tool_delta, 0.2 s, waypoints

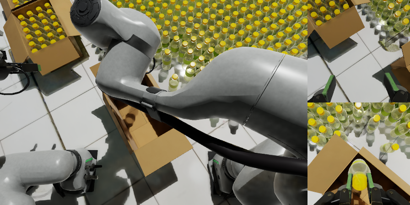R -100 556 349, 10 95 30, 95 0 -32, 30. L -488 527 295, 0 88 48, 100 0 0, 91. Camera 929, -4 96 28, 100 4 0

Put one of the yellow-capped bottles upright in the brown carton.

R499501506500500500471
